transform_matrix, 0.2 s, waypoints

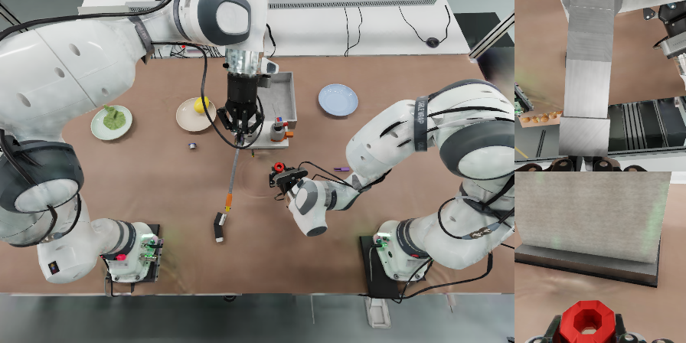R 292 -68 54, 82 27 -51, 31 -95 0, 43. L 243 72 396, -61 11 -78, -19 -98 1, 9. Camera -54 20 937, 35 1 -94, -1 -100 -1
right matrix: 0.482 0.315 0.818 0.292 0.159 -0.949 0.272 -0.068 0.862 -0.001 -0.507 0.054; gripper: 0.043
left matrix: 0.768 -0.188 -0.612 0.243 -0.153 -0.982 0.110 0.072 -0.621 0.009 -0.783 0.396; gripper: 0.009

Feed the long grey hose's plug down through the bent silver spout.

right matrix: 0.481 0.315 0.818 0.292 0.158 -0.949 0.272 -0.068 0.862 -0.001 -0.506 0.054; gripper: 0.003
left matrix: 0.768 -0.191 -0.611 0.241 -0.159 -0.981 0.106 0.071 -0.620 0.016 -0.784 0.399; gripper: 0.000
